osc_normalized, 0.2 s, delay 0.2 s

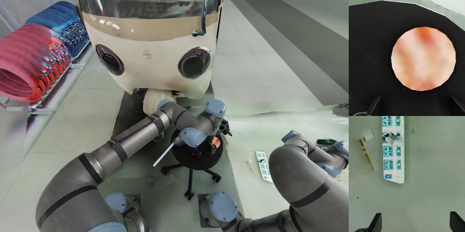R 179 -759 254, 0 0 -100, -10 -100 0, 88. L 269 -186 423, 0 0 -100, -93 -38 0, 88. Camera -76 -34 1124, 62 0 -79, -1 -100 -1

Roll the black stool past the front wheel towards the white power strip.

[0.000, 0.000, 0.000, 0.000, 0.000, 0.000, -1.00, 0.025, -0.243, -0.004, 0.000, 0.000, 0.000, -1.00]
